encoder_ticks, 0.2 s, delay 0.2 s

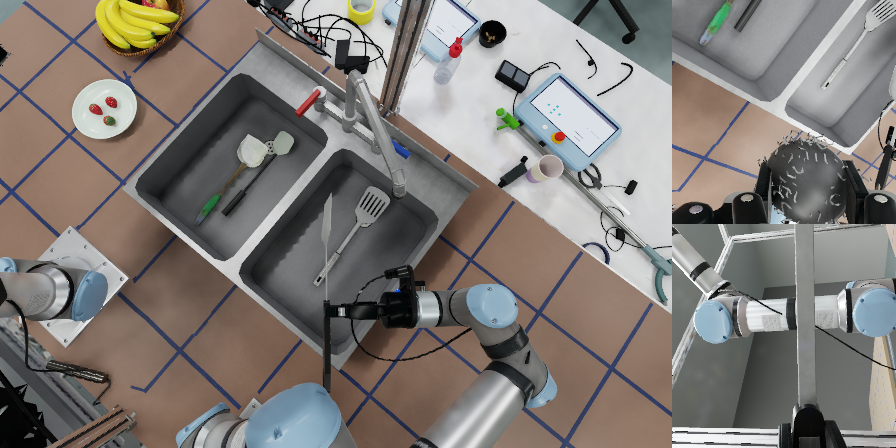R joints 69 -51 76 -12 -61 -94, 440 -252 291, -63 76 19, -15 12 -98, 20. L joints -60 -90 -52 -144 62 -6, 423 318 588, 3 -53 -85, 63 -65 43, 40. Camera 492 -229 976, 13 12 -98, 64 -77 -1
2838,1465,2909,1908,1351,981,20,1363,1022,1457,410,2756,1982,40

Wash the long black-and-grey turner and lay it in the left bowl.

2838,1465,2909,1908,1351,981,0,1365,1020,1463,406,2758,1983,0
